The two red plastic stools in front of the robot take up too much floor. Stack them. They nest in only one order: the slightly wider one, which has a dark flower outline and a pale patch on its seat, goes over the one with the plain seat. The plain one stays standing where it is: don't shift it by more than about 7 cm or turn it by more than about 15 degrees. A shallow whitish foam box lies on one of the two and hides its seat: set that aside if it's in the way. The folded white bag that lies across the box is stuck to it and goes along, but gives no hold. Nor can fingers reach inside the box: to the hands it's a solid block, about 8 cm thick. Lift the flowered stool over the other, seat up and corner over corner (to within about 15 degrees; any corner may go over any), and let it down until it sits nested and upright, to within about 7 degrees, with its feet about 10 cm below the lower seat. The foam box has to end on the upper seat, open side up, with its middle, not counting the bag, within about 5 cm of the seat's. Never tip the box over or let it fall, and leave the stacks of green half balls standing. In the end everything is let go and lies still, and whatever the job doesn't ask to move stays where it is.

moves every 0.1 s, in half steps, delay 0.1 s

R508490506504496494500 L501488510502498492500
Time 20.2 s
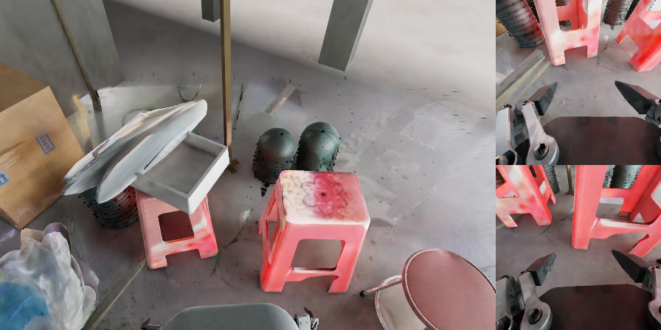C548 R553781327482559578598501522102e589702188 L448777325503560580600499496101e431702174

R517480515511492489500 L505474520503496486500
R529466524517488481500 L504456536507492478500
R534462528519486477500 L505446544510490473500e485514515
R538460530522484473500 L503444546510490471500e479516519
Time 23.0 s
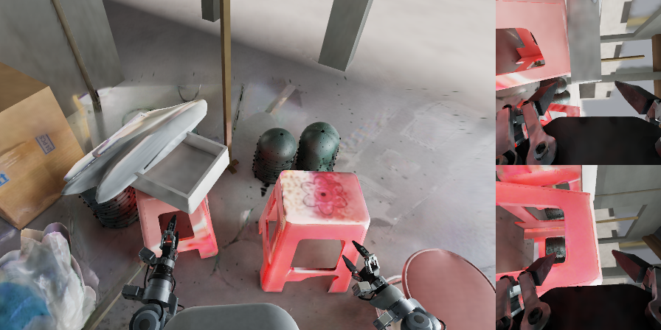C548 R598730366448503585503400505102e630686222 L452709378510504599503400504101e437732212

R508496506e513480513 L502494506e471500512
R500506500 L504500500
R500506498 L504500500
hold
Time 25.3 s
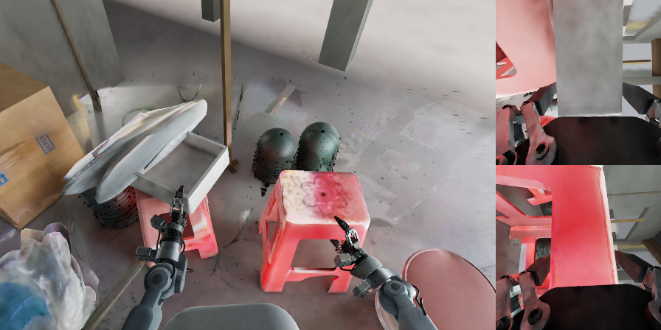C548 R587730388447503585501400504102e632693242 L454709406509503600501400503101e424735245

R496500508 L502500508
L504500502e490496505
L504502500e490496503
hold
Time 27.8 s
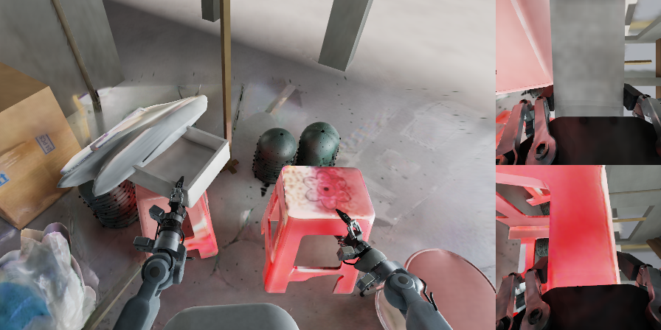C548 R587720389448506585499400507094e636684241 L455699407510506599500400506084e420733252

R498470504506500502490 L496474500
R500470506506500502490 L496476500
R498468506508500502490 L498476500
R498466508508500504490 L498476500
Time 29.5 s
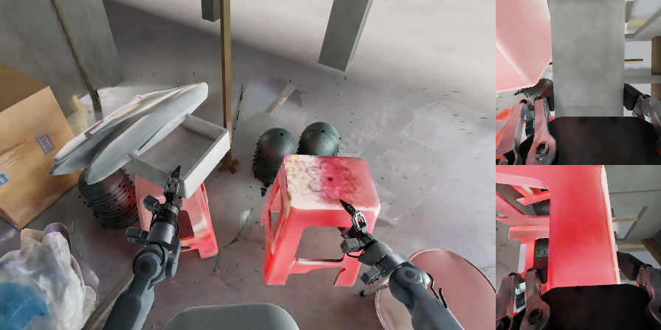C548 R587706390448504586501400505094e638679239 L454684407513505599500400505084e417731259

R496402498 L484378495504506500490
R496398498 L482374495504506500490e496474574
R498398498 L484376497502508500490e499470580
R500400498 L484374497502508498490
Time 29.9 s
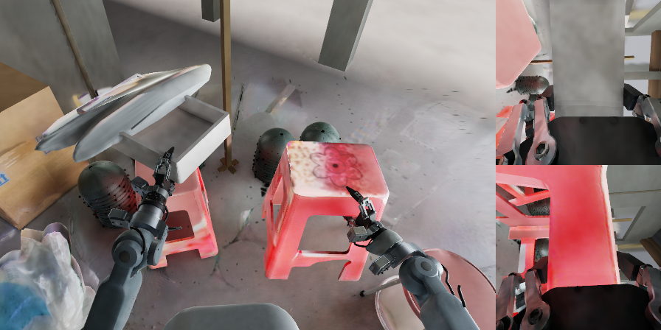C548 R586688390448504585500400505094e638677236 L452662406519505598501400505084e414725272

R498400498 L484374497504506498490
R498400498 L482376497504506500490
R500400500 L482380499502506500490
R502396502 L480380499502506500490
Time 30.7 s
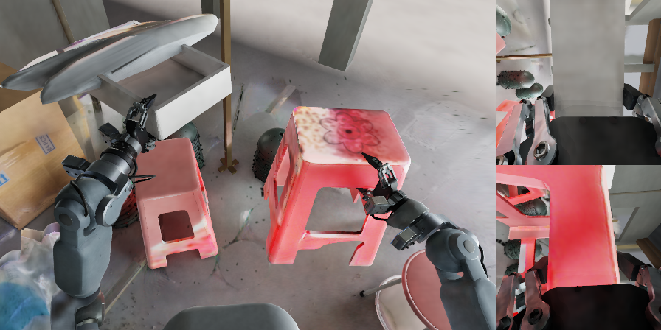C548 R586650390448504585501400506094e639674241 L449615405530504595501400504084e410699304

R492396504 L480380501502508498490
R488398505502500500490 L478384501500506498490e468390534
R473398508502498500490 L482384501498506500490e461384524
R461398512 L480384503498506500490
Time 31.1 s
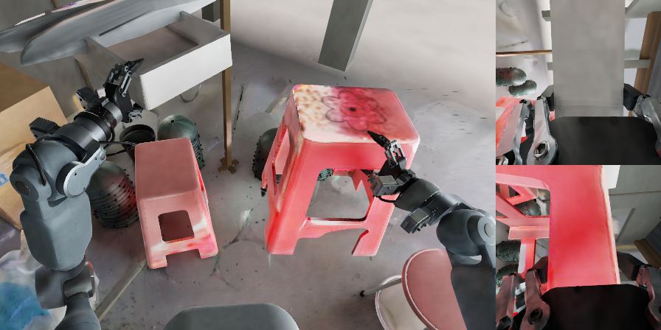C548 R583633390447504585501400505094e641669247 L447594404535503594501400503084e407682313

R443406515502498498490 L484396503498506500490
R431416518 L486406503500506498490e482408505
R431438518502498498490 L494434504e474430492
R439454516502498498490 L488456505498502500490
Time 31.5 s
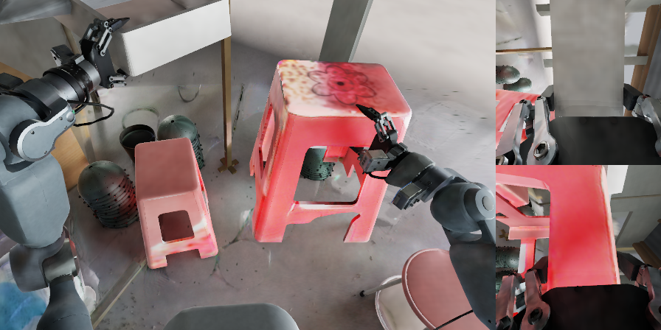C548 R570615393445504584501400505094e643656257 L445573404540503592501400502084e403661316

R443468517500498498490 L492470506
R469482514 L498482504
R467486514502498500490 L502488504e486480491
R457486521 L502490504e483480489
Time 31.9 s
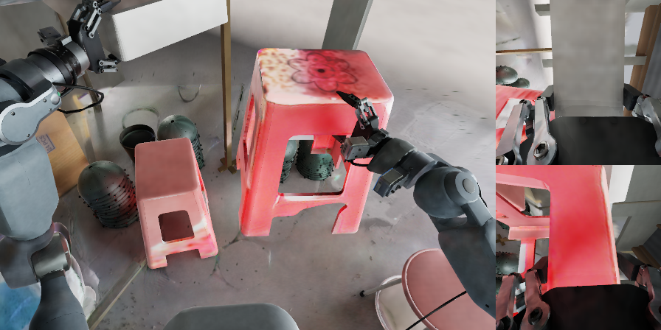C548 R557608395443504582500400505094e642645263 L443565404540502592501400502084e401653315

R437484520 L494486504498502500490
R463494514 L496490504
R463498516500498498490 L496496504
R455496523
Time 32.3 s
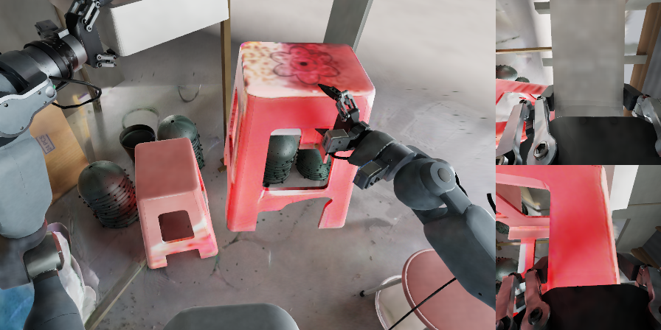C548 R546606398442503581500400504094e640635269 L443562404541503591501400503084e399650314

R439494522500498500490 L500498502
R467498516
R467500518 Le490496493
R456496525500500500490 L504506502e490498493
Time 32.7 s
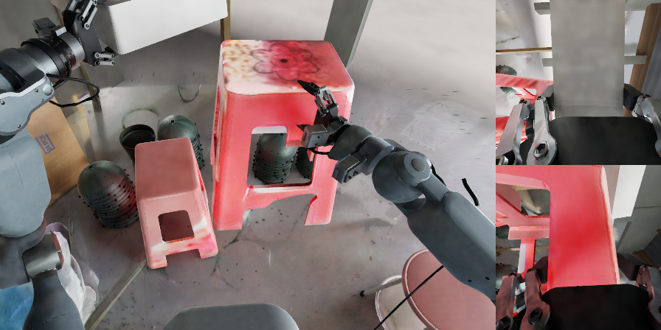C548 R535605400440503580501400505094e636627275 L443561404541503591501400503084e399649314

R435496522 L498504504
R465496518
R469492520504500498490
R458488526
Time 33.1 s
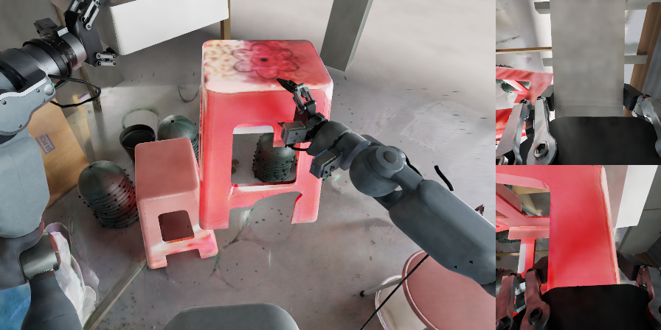C548 R523607402438505579500400506094e632621280 L443562405541503591502400503084e398649313

R440488525502498500490 L500502500
R465490516e480486531
R469488520e478488531
R458486528504502500490
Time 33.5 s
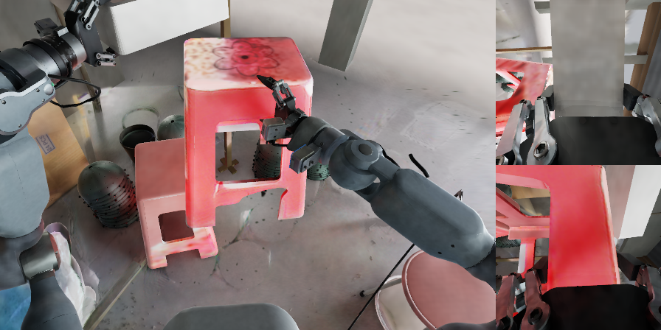C548 R512607404436505577500400506094e627615287 L443562405542503591501400503084e398649313

R436488524
R463488516
R471488522502500500490
R460486530 L500502500
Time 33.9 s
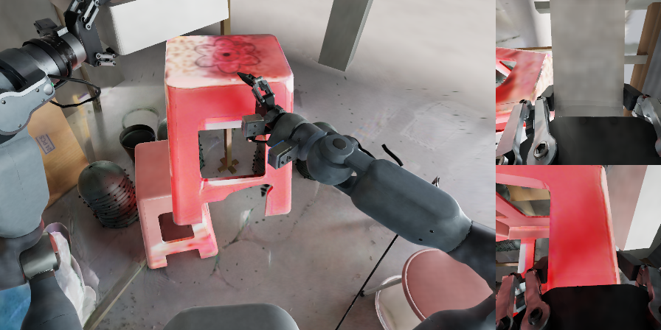C548 R501607407436505576499400505094e620611295 L443562405542503591501400503084e398649313

R438484526504498502490
R463484518
R469484522 L500502500
R458484530502502500490
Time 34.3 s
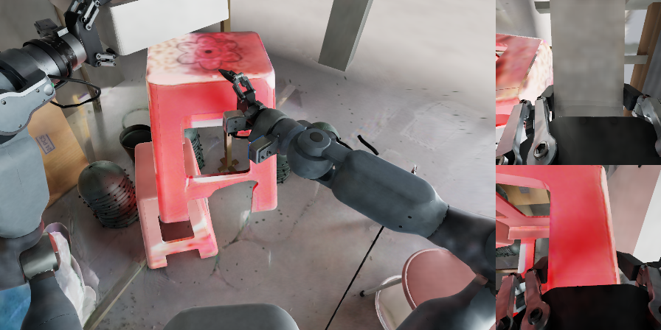C548 R489607410434504575500400505094e612607302 L443562405542504591501400503084e398649313

R438484526
R465484520
R471482524504500502490
R458482530
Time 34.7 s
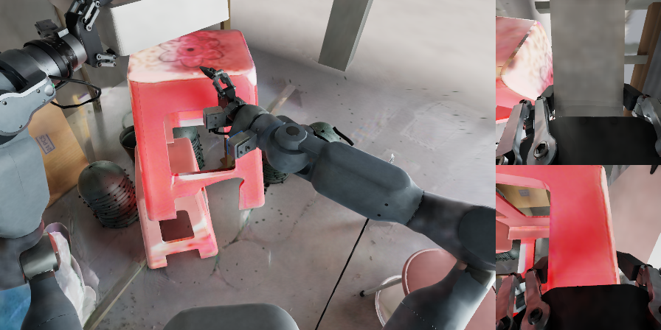C548 R478607413433505574499400506094e603605308 L443563405542504591501400503084e398649313

R438482528504498500490
R463484520
R470482526
R460482532502502502490 L500502500
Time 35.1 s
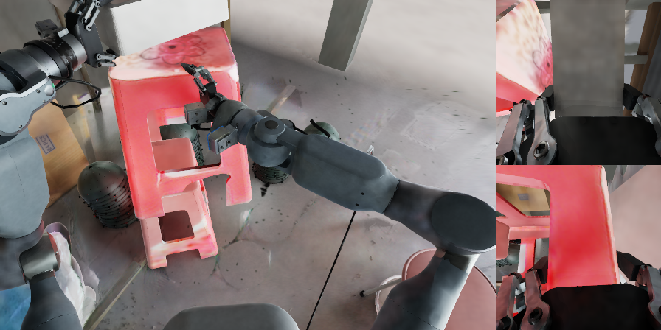C548 R467607415431505573499400505094e594603314 L443563405542504591501400503084e398649313

R438482528
R463482520
R473480524504500502490
R474480531
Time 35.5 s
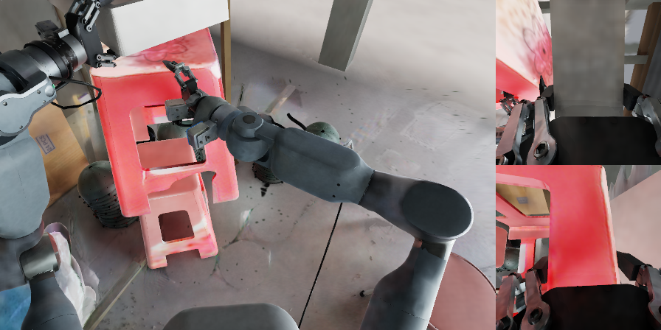C548 R455607417430505571499400506094e585603318 L443563405542504591501400503084e398650313

R464482526
R471482520
R491480519
R497480520504502502490
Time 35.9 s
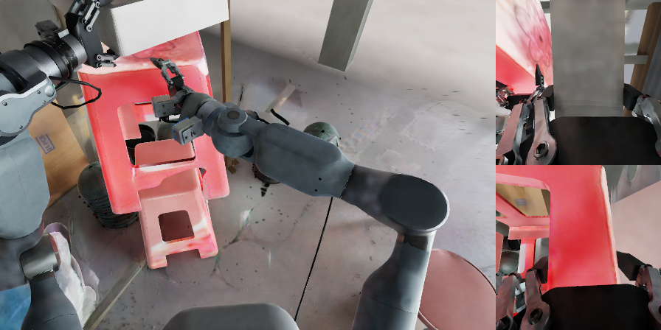C548 R447607419429505571499400506094e578603321 L443563405542504591501400503084e398650313

R497482520
R493482518
R495482516
R499482516502500500490
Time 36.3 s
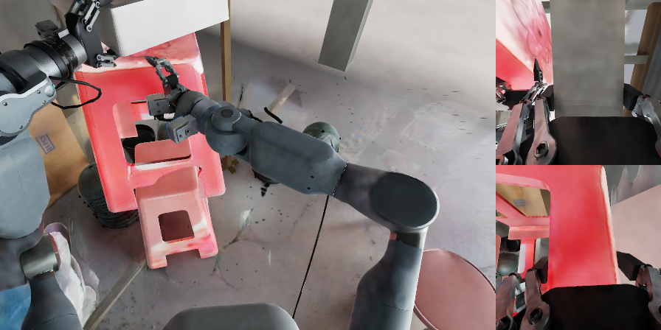C548 R444607421429504571499400505094e575603322 L443563405542504591501400503084e398650313

R499484516
R499484518
R501486516
R507486514
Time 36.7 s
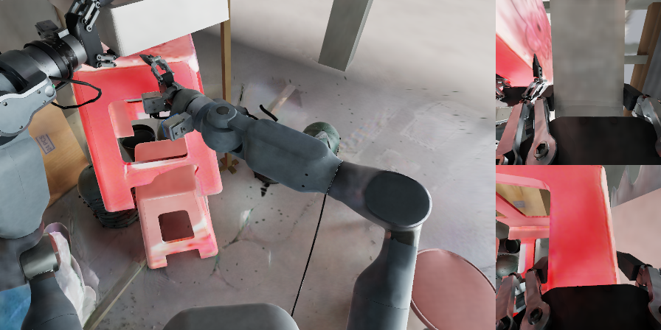C548 R441607421429505570499400505094e572603323 L443563405542504591501400503084e398650313

R513486515e506508504
R515484515e506508504
R515484515
R513488513
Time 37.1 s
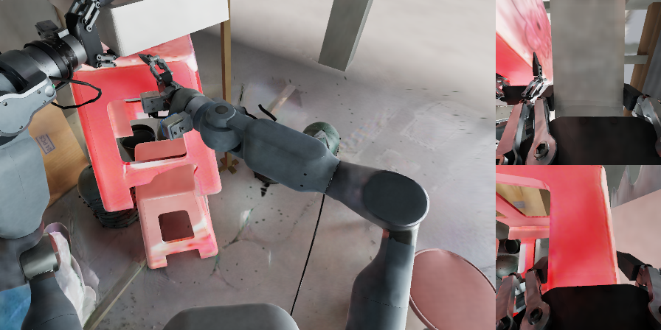C548 R441606422429504570499400505094e572604324 L443563405542504591501400503084e398650313

R508494506
R504496502
hold
hold
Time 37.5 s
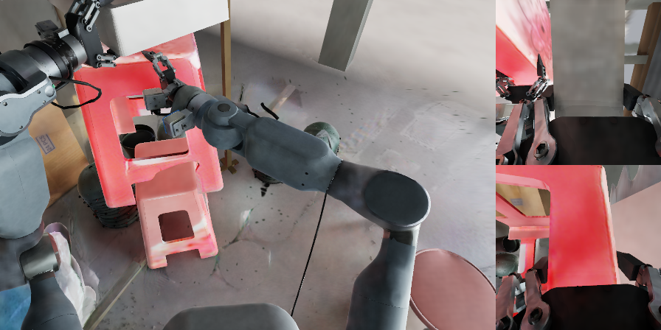C548 R442605423429504571499400505094e572604324 L443563405542504591501400503084e398650313

hold
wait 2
R498518500 L500518500
R496536502 L500534500
R494560500 L498558504
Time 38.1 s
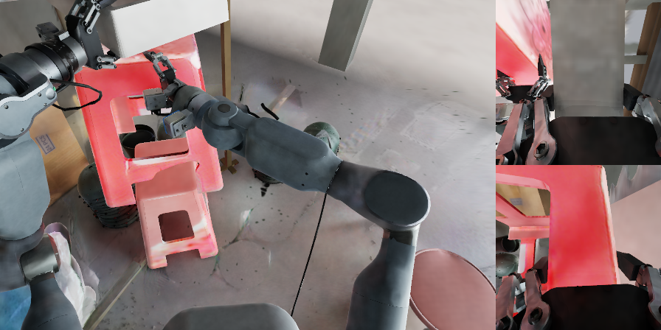C548 R442605423429504571499400504094e572605324 L443563404542503591501400503084e398651313

R496576500 L498568502
R498584500 L498576502
R498582500 L500576502
R498558498 L502554502e502552492
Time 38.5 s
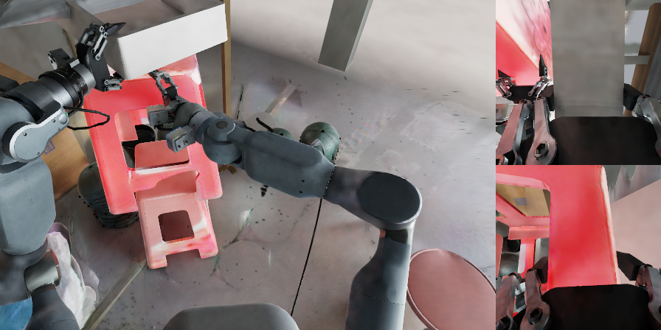C548 R442619424429503571500400504094e573610327 L442578405541503591501400503084e395663310

R498558498 L500556500e506554492
R500560498e505536516 L502558498
R500558498e505536516 L502554502
R498554496 L500544502
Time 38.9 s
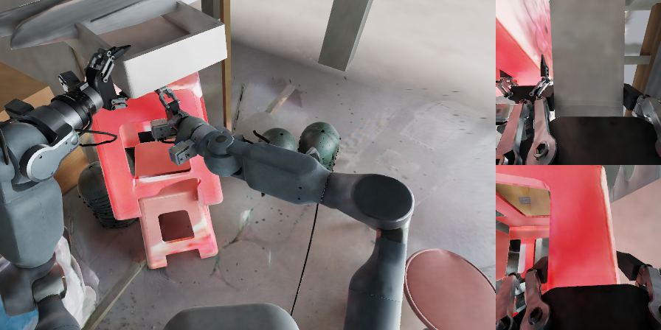C548 R442630424430504571499400504094e574615329 L442589405542504591501400504084e395673307

R492536492 L500534500
R494536494 L500536500
R498534496 L500528500e510530497
R498526496 L498520500e512524501
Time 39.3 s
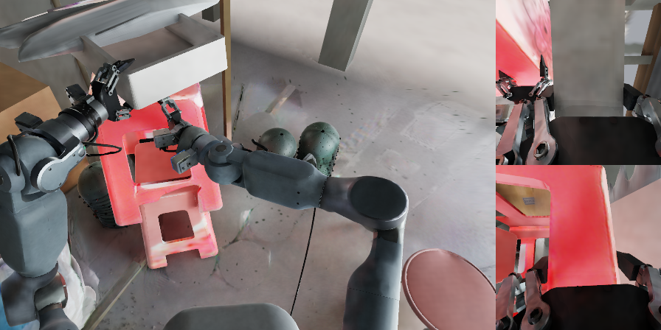C548 R442636424429504571500400505094e574619331 L442596406542504591501400504084e394679304

R496520496 L502516498
R496520496 L502516500
R496522496 L502516500
R496522494 L502516500
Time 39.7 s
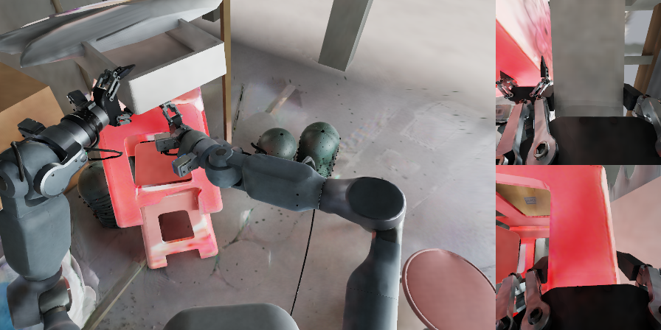C548 R442640424430504571500400505094e574621332 L441600406541504591501400504084e395683303

R496520494 L502516500
R496520494e502518506 L500510500
R496518496e502516506 Le510508503
R496518496 Le510506505
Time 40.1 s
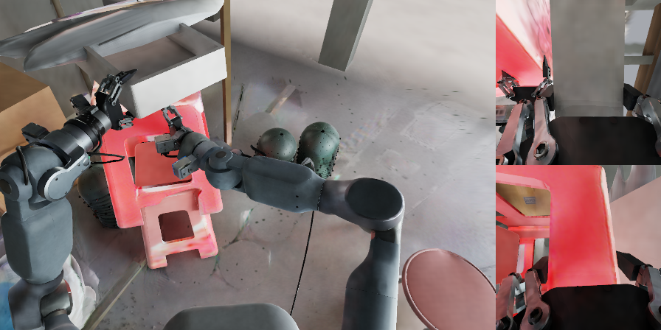C548 R442641424429502571500400503094e574622332 L441602406541504591501400504084e396685302

R496518496
R496518496
R496518496
R496518496
R496518496
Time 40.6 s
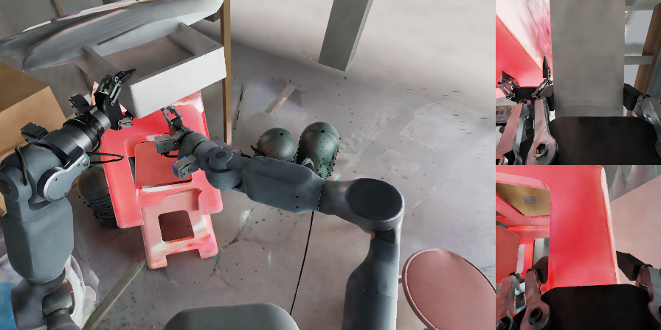C548 R442641424430502571500400503094e574623332 L441602406541503591501400503084e396686303

R498516496
R498516498
R498516498
R498508498498500498514
R498500498498500498507
R515500479498500498506
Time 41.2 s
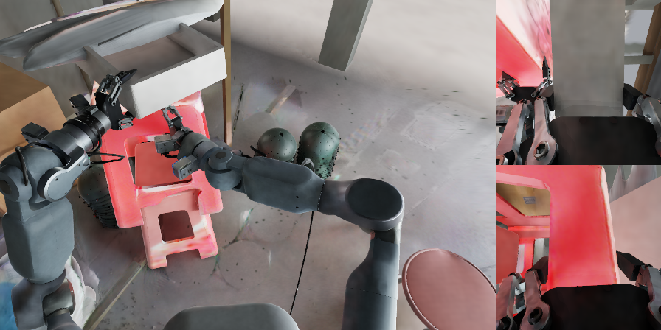C548 R442641424430502571500400503094e574623332 L442602406542504591501400503084e397686303

R532502462
R545506449
R547506443
R535506456
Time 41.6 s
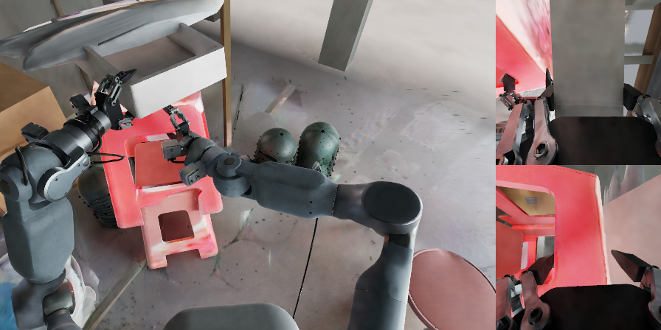C548 R449640417430503571500400504100e582621329 L441602406542504591501400503084e397686303

R535508456
R543514450
R545518451
R535538454 L500510500
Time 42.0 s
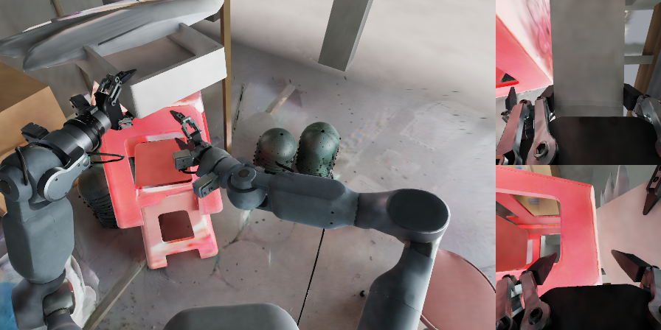C548 R457640409430502571500400503100e592621325 L441602406542504591501400503084e397686303

R533556458 L500522500
R530570462e525504487 L500526500
R522554473e515496489 L498518500
R515542481 L498524500
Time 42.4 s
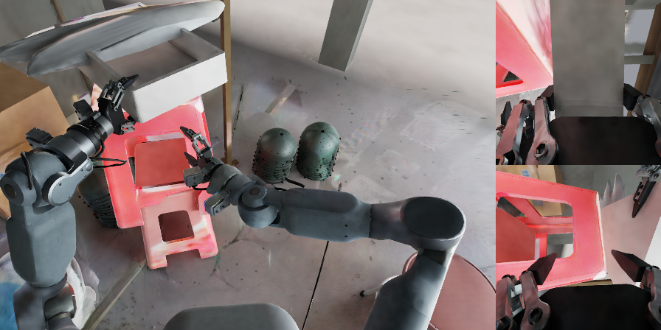C548 R464648401430502571500400503100e599622322 L442606406542504591501400504084e397689301

R515534485 L496530500e511532487
R515536485 L498534500e513534487
R511532487 L500528500
R509526490e500492496 L500518500
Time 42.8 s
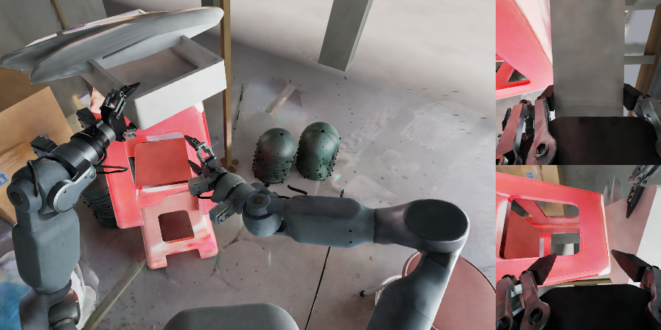C548 R466652398430502571500400503100e601623321 L441612406542504591501400504084e398694299

R504520494e496486496 L500514500
R500514498 L500512500
R498512496 L500514500
R498512498 L500514500
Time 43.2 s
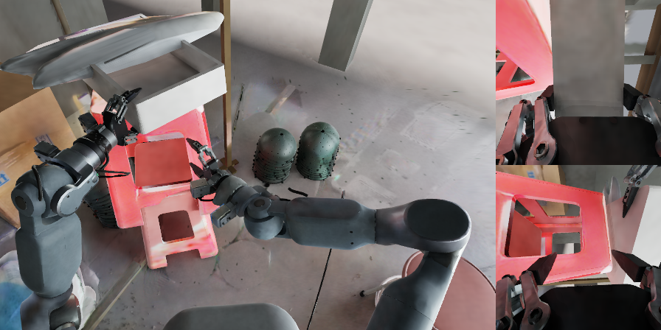C548 R467653398430502571500400503100e601622321 L441614406542504591501400504084e398696297

R498512498 L500514500e512518497
R498512498 L500510500e512514499
R500508498e494484498 L502504498
R500506498e494484498
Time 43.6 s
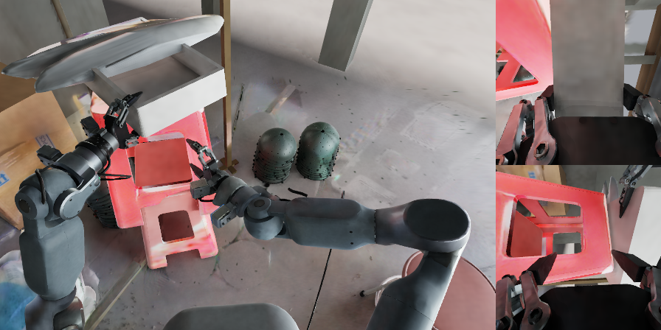C548 R467654398430503571500400504100e600621321 L441617406542504591501400503084e400699297

hold
hold
hold
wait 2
L500502500500500500518
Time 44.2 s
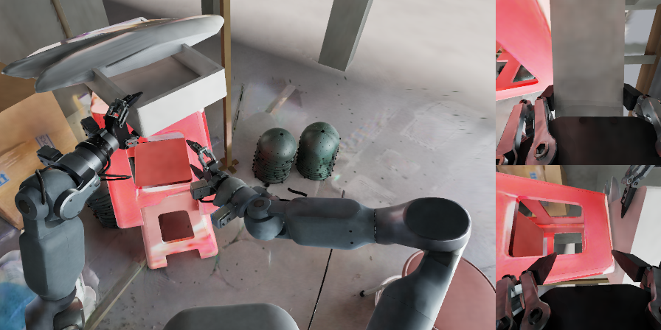C548 R467655398430503571499400504100e600620320 L442617406542504591501400503084e400699296

L500504500500500500518
L491504481500500500516
L484510465498500500506
L473512448
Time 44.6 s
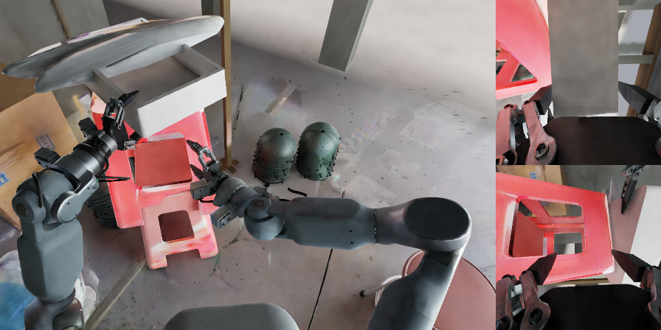C548 R467655398430503571499400504100e600620320 L441616403542502591501400502100e399700295

L471516440
L475516448
L480538461
L482562467
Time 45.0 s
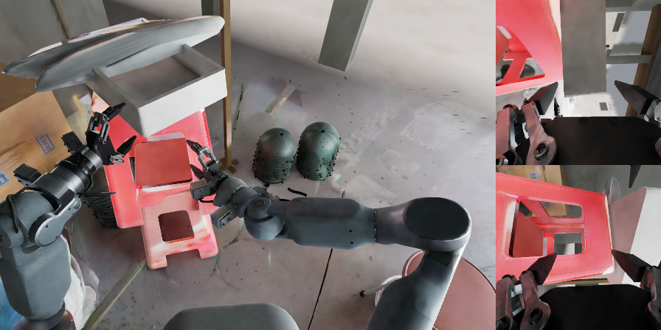C548 R467655398430503571499400504100e600620320 L436617392542502591501400502101e397704288

L486568473e519554451
L491562479e524550459
L495558486
L497552490
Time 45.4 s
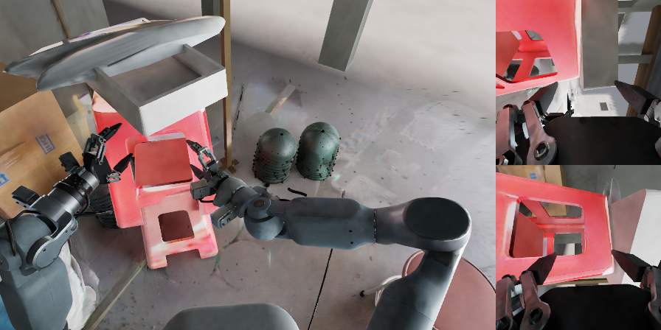C548 R467655398430503571499400504100e600620320 L433628387541502591501400502101e399712280

L496546494
L498536496
L498532498
L498528498e521518491
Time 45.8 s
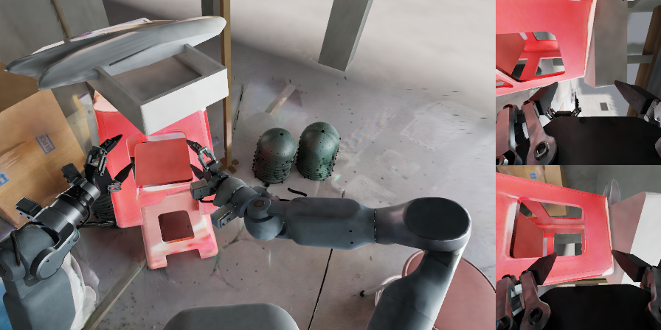C548 R467655398430503571499400504100e600620320 L433634385541502591501400502101e402717274

L498526498e522518493
L500524498
L500524498
L500526498
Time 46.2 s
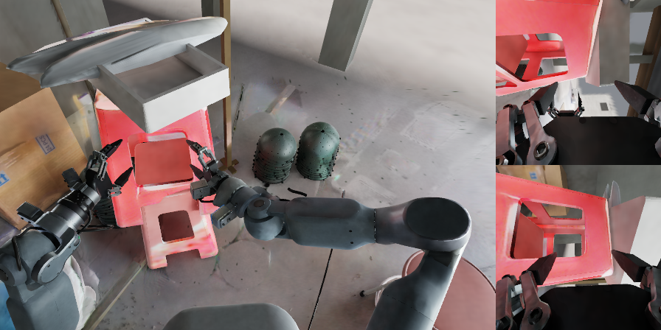C548 R467655398430503571499400504100e600620320 L432637384541502591501400502101e405720272

L500520500
L500514502
L502510502
L502510502
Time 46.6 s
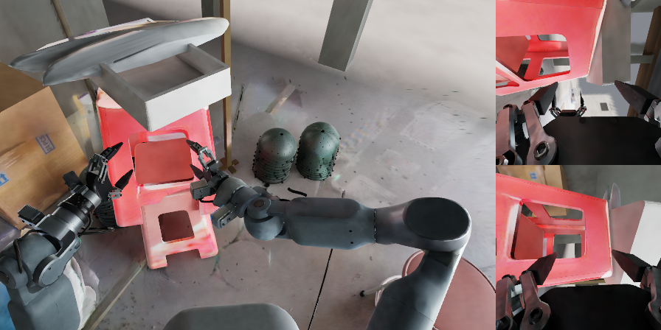C548 R467655398430503571499400504100e600619320 L432639384541502591501400502101e406721271

L502508502
L502506502
L502504502
hold
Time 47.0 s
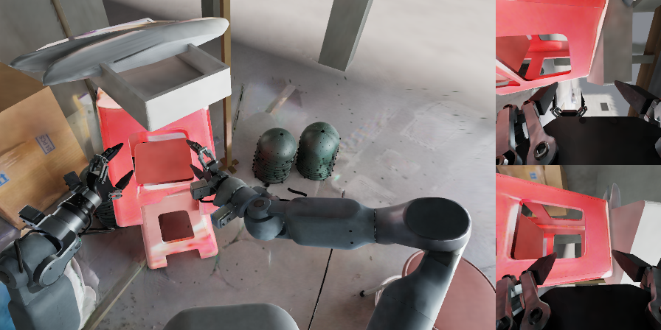C548 R467655398430503571499400504100e600619320 L432640384541503591501400503101e406722270

hold
hold
hold
hold
